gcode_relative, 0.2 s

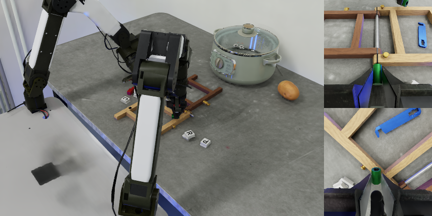R 316 -60 40, -1 -1 -100, 64 77 -1, 14. L 361 123 13, 7 -80 -60, -100 -9 1, 14. Camera -263 -715 736, 49 62 -61, 78 -62 0

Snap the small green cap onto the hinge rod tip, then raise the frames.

T1 G91 G1 X24.9 Y-15.7 Z-1.7 A0.0 B0.0 C-15.9 S0.0
T2 G91 G1 X0.0 Y0.0 Z0.0 A0.0 B0.0 C0.0 S0.0
